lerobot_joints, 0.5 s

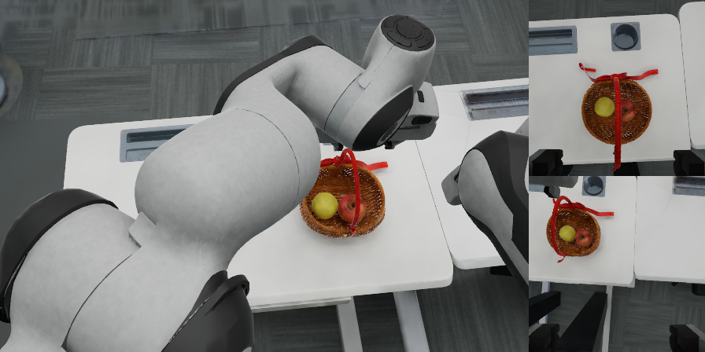R joints -11 -39 -13 -158 -10 121 28, 307 -390 411, 2 -1 -100, 2 -100 1, 78. L joints -42 31 -6 -93 4 124 2, 474 -246 311, 1 1 -100, -10 -99 -1, 77. Camera 70 -9 1056, 44 -6 -90, -15 -99 0
{"right_j1.pos": -11.2, "right_j2.pos": -38.7, "right_j3.pos": -13.1, "right_j4.pos": -157.9, "right_j5.pos": -9.7, "right_j6.pos": 120.9, "right_j7.pos": 27.5, "right_grip.pos": 100, "left_j1.pos": -41.5, "left_j2.pos": 31.1, "left_j3.pos": -5.7, "left_j4.pos": -93.4, "left_j5.pos": 4.3, "left_j6.pos": 124.4, "left_j7.pos": 1.8, "left_grip.pos": 99}

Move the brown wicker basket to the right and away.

{"right_j1.pos": -11.2, "right_j2.pos": -38.7, "right_j3.pos": -13.1, "right_j4.pos": -157.9, "right_j5.pos": -9.7, "right_j6.pos": 120.9, "right_j7.pos": 27.5, "right_grip.pos": 100, "left_j1.pos": -41.5, "left_j2.pos": 31.2, "left_j3.pos": -5.8, "left_j4.pos": -93.5, "left_j5.pos": 4.0, "left_j6.pos": 124.7, "left_j7.pos": 2.1, "left_grip.pos": 100}
